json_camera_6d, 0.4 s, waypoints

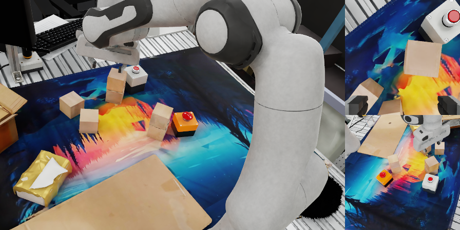R -218 -161 988, -23 70 68, 97 16 16, 76. Camera 789, 23 -69 -68
{"arm": {"position": [-0.218, -0.161, 0.988], "rotation": [-0.003, -0.695, 0.719, 0.973, 0.164, 0.163], "gripper": 0.076}}

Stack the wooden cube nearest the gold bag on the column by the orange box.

{"arm": {"position": [-0.263, -0.046, 0.950], "rotation": [-0.136, -0.717, 0.683, 0.963, 0.067, 0.261], "gripper": 0.078}}
